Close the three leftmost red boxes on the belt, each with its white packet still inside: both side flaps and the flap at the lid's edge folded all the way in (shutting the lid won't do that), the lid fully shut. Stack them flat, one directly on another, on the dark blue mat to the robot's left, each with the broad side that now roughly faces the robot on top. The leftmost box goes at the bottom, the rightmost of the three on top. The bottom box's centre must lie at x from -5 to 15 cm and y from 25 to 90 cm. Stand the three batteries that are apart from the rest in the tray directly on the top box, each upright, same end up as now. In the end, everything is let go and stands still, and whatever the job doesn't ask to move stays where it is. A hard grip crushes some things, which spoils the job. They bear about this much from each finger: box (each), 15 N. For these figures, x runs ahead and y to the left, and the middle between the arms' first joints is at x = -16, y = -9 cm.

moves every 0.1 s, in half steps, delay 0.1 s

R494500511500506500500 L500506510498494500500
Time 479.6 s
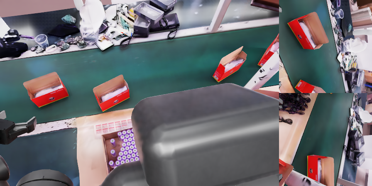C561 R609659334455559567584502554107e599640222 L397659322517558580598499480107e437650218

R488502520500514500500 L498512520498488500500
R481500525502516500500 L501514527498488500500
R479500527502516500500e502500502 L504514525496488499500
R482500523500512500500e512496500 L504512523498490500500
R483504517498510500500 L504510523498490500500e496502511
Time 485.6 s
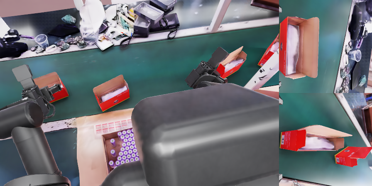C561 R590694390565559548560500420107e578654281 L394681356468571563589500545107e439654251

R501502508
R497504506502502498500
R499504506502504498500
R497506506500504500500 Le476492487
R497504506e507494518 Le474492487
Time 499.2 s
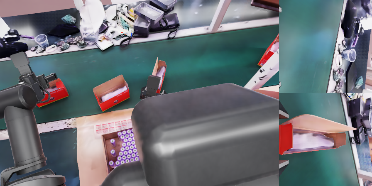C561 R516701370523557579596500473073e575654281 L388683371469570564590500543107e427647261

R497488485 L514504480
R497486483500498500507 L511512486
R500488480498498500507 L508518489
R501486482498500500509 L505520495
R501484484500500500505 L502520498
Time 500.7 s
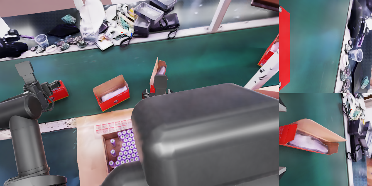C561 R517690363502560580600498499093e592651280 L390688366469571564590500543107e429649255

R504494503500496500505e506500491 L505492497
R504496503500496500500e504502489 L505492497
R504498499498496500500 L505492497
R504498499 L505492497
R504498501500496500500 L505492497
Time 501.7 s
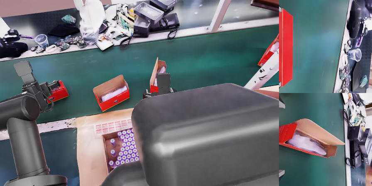C561 R518689363496560580600498507098e596650280 L391685364469571564590500543107e430650254

R504496503500494498500 L505494497
R504498501 L502494498
L504496501e492498497
hold
hold
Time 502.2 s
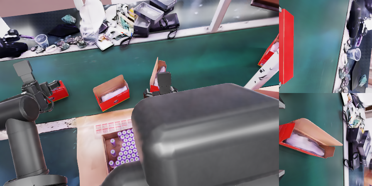C561 R518688364494560580599497510098e597650280 L392684364470571564590500543107e429650253

hold
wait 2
R504494501498490500500 L494502511
R508488503496478499500 L490502521
R511484508500484498500 L490498521
R512482512500484498508 L490498523
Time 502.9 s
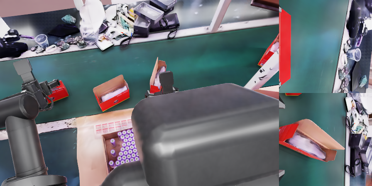C561 R519688363487562577598497519098e602647281 L391684366470571564590500543107e428649255

R509484508498476500508 L487502524
R514482515502484498506 L490500521
R510484512500484498500 L490504521
R508486510498476500500 L489506525
R512486514500484498500 L491504519
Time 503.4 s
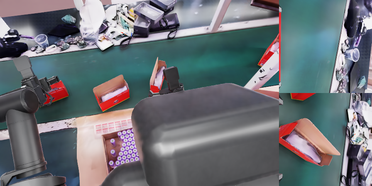C561 R521685364473564572593497537106e610642285 L388686371470571564590500543107e427647259

R513486517500482498500e522480512 L497508504
R508486514498474500500 L501514494
R520482524501474496500 L504522489
R514484521498472498500 L506522491
R516486523498472498500 L508522491
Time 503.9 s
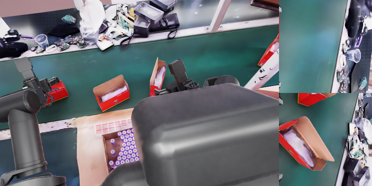C561 R523682367459566563582498557106e617634290 L388689371469570564590500543107e427647259

R516488523501472496500 L508522491
R516490523501472496500 L507522493
R514492521498472498500 L505524495
R516494523499474496500 L504520499
R514494525499474496500 L502518498
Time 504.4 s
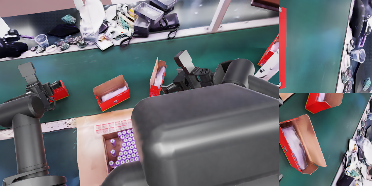C561 R527680371443568547562498578106e623624297 L389695369469570564590500543107e428648257

R512494525498472498500 L502508500
R513496527498472498500 L504506499
R510498522498480498500 L504496499
R507496518500488498500 L504486499
R504498511500490498500 L504480499
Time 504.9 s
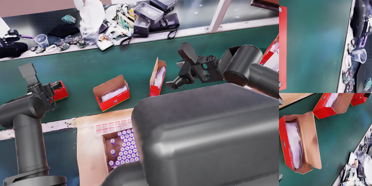C561 R529679376436570532544500590106e623619301 L389695369470571564590500543107e428648257

R502498511500490498500 L502474502
R502498511500490500500 L499476504
R500498510500492500500e493504503 L499478504
R501500506e494506501 L499486504
R499498508500492500500 L499490504498508502492
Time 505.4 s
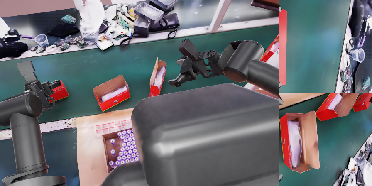C561 R530679377434570527538499593106e622618303 L389691369470571564590500543107e427648257

R503502509500486500500 L500494502496516501492
R501498514500486500500 L498494502493518503494
R502500513498488500500 L500496500493516503500
R500498510500494500500 L502494502493524503492
R499500506 L500496500489532504492
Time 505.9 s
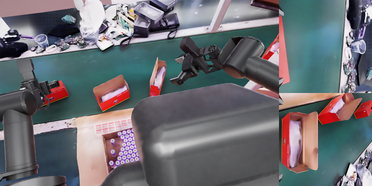C561 R531679379432571519528501596106e621618305 L390690369478573564596503529098e420644257

L496494499486534508486
L498494500486534508491
L498494500487534506487
L498494500489534506491
L498494500489534506486e469460513
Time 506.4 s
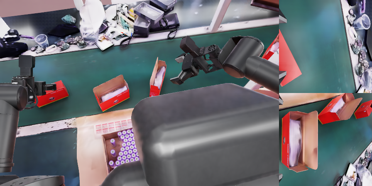C561 R531679379432571519528501596106e620618306 L390689369495580560600508497080e408633258

L498498498487534506490
L500496498489534506487
L498494498488534508491
L498496498488534508494
L498496500489534506500
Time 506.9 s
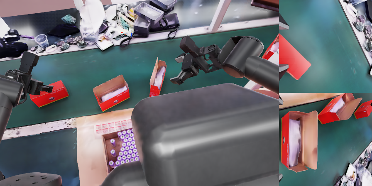C561 R530679380432571519528501596106e620618306 L392688368510587549592510462062e401622263

L498498498487532506500
L498496498487532506500
L498494500489534506500
L496494499489534506500
L496494497489534506500
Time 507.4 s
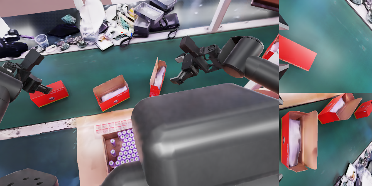C561 R530679380432571519528501596106e620618306 L392688366520592533575508434061e400617269

L500494500489534504500
L502496502489534504500
L499494504489532504500
L499494504489532504500
L499494504489534506500
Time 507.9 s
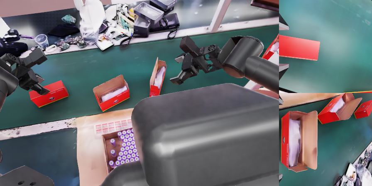C561 R530679380432571519528501596106e620618306 L392687366524596518553502415061e402614276

L499494504493520503500
L501494506
hold
hold
hold
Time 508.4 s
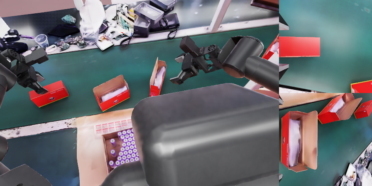C561 R530679380432571519528501596106e620618306 L392687366524597511542500409061e405613281

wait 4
L500520500
L502540498
L501544496500498500495
L499538496500498502495
L498536498500500502492
L500536498498500500494
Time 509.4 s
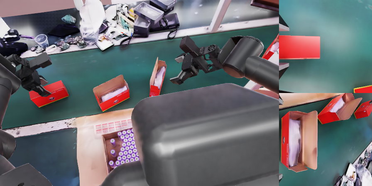C561 R530679380432571519528501596106e620618306 L392695366524597512543500410056e408615284

L498522498498498500490
L496506499500498500490
L496500501502500500490
L498500500502500500490
L498500498500500502490
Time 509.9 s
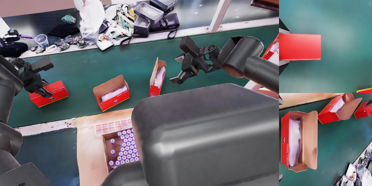C561 R530679380432571519528501596106e620618306 L392698366524596511543500410044e410616286

L498500500500500500495
L498500500500500500495
L498496500500500500495
L498490500500500500505
L498476500
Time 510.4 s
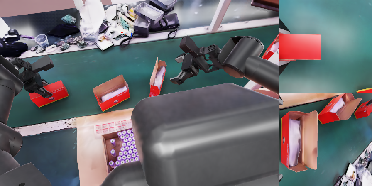C561 R530679380432571519528501596106e620618306 L392698366524597511543500410044e409615285

L500466500
L502466498
L503472494
L502474490
L502474490
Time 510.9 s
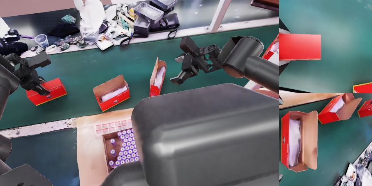C561 R530679380432571519528501596106e620618306 L392691365524597511543500410044e406614281

L501484494
L502494500
hold
hold
L503498496500496498500e497502495
L509498485498488489500e493508482
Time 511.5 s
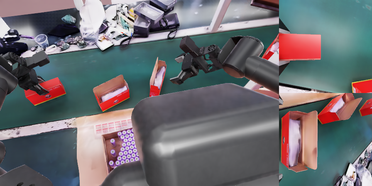C561 R530679380432571519528501596106e620618306 L392688364524597511543500410044e403613277

L516498470498476479500e486514465
L518494457495466471500e481516448
L516484444494462466500e477516435
L516470434490460464500e475512426
L515458428488462465500e475504424
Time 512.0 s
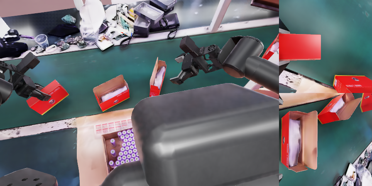C561 R530679380432571519528501596106e620618306 L397685352545588516566480428044e399616265

L518448426487466469500e477496427
L519444428486474475500e480490433
L518446436486480479500e483488446
L515456452488486486500e489488461
L509472471493494493500e492490476
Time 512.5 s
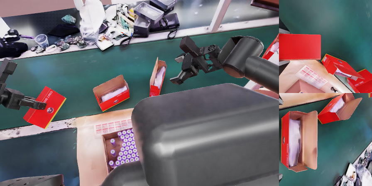C561 R530679380432571519528501596106e620618306 L402672335559579518574456449044e394615251

L506488489e496496489
L501498496
L500498500
hold
hold
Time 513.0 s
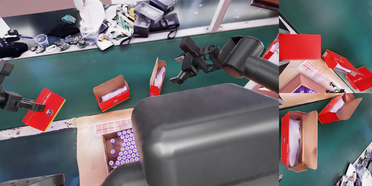C561 R530679380432571519528501596106e620618306 L402671334560578517574455450044e394615248

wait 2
L503506494498498498500e503506494
L508524477494490491500e511524486
L515550452485482481500e521546471
L518572426478474474500e532562457
L512582403473464469500e541566440
L503582385471458468500e546560427
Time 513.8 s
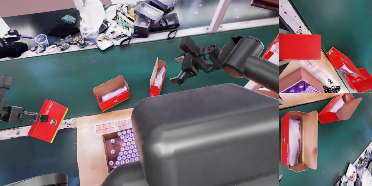C561 R530679380432571519528501596106e620618306 L405681323568571518572439467044e398623242

L494572379472458473500e544548425
L491556393477464480500e537532431
L493536428484476489500e525518454
L498516467493490495500e512508480
L501504492
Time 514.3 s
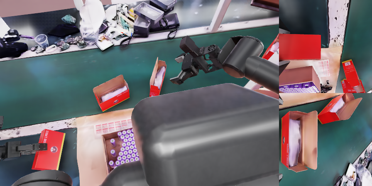C561 R530679380432571519528501596106e620618306 L404694300574563526565424500044e406632228

hold
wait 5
L500508500
L500516500
L500518500
L500516500
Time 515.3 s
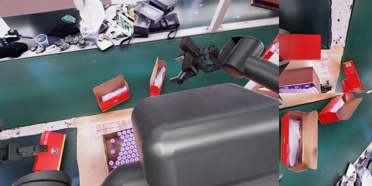C561 R530679380432571519528501596106e620618306 L404697299574562526564423500044e407633228

L500508502e494494501
Le492492499
L500504500500500502515
L504512501500500502515
L504514501500500500525
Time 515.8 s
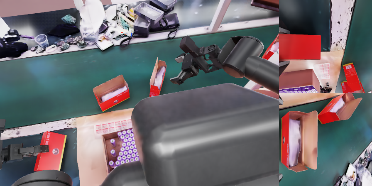C561 R530679380432571519528501596106e620618306 L404699299574562526564423500051e407633228

L500516502500500500517
L497516504498500500523
L499516504498500500515
L493514503500500500509
L486512501
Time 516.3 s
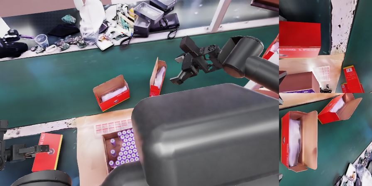C561 R530679380432571519528501596106e620618306 L404702300574562526564423500083e407634230

L475506502e483484513
L469502501e479480514
L465490500499502504506
L473482501500500502506
L473458503500500502509
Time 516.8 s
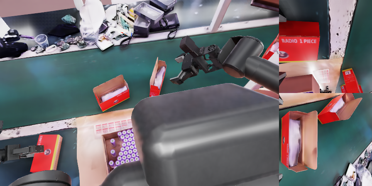C561 R530679380432571519528501596106e620618306 L398702300574562526564423500089e404630232

L473440503500500500506
L481444503
L492458501
L508468503502492513500e501490464
L512472510505482527500e520512445
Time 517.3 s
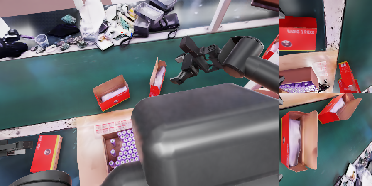C561 R530679380432571519528501596106e620618306 L394690301571564529567426502094e402628229

L519472509507480530500
L520472512509480528500
L518472513511478528506
L518472515511478528506
L518472515509480530506
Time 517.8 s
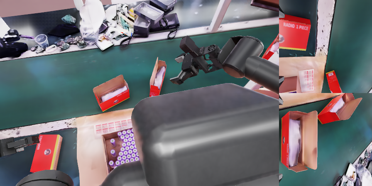C561 R530679380432571519528501596106e620618306 L399684305546577545582444512099e412635219

L512468510506478532500
L517468509508474534500
L519466509510472536500e552528469
L521466510510474536500e563536477
L520466512508474534500
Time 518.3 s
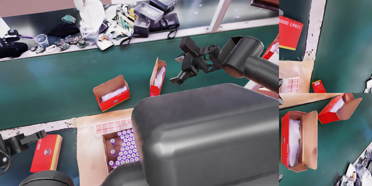C561 R530679380432571519528501596106e620618306 L402678307512582556591469527101e421639212

L522470514509478528505
L519470518511480528505e550518481
L521470516509480528500e540502469
L529478507505482527500
L528476511507482528500
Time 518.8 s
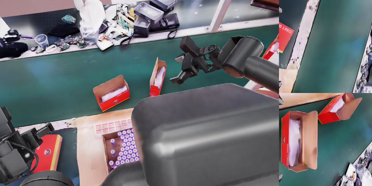C561 R530679380432571519528501596106e620618306 L405671310477576560589491545106e435645208

L528474513507482528500e535500476
L521484508505490515500e508492479
L518500501
hold
hold
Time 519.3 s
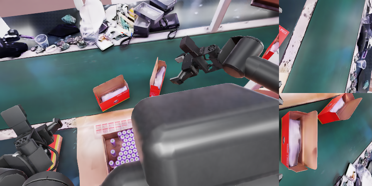C561 R530679380432571519528501596106e620618306 L409667312463571561585499552106e441646206

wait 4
L501502504e499502504
L510510514500498498500e502506513
L521518530501496494500e506514523
L535528545501496492500e510520534
L550534558502496490500e514524543
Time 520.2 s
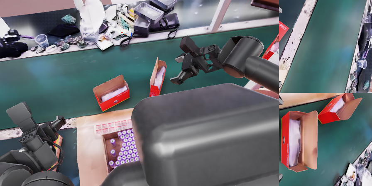C561 R530679380432571519528501596106e620618306 L411670316463571560584498554106e442648209

L567536567502496488500e519526552
L580536574502498490500e522528559
L596534576499500492500e523526565
L610530577499502494500e524524569
L618522576e524520571
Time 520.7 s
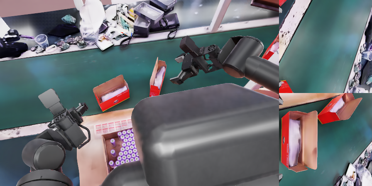C561 R530679380432571519528501596106e620618306 L432679334465573559581492558106e447654224

L624516569498506498500e524516571
L625508559498508502500e524512571
L617500550499508506500e523508565
L608494542499508508500e520506558
L596492532501506508500e517502552
